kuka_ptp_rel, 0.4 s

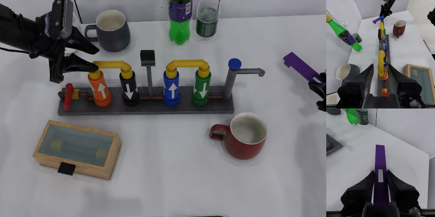R joints -25 120 -58 -87 -40 31, 443 -370 59, 68 38 -62, 59 -79 16, 31. L joints 0 110 -82 -52 66 115, 410 154 184, 14 -72 -68, -99 -5 -16, 35. Camera -23 -13 719, 50 3 -86, 2 -100 -2

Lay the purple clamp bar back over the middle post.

R: PTP_REL {A1 7.72, A2 -4.66, A3 4.07, A4 14.19, A5 10.08, A6 -16.87}
R: GRIP(17.3)
L: PTP_REL {A1 2.45, A2 -5.07, A3 4.25, A4 0.95, A5 -2.93, A6 -12.18}
L: GRIP(35.9)
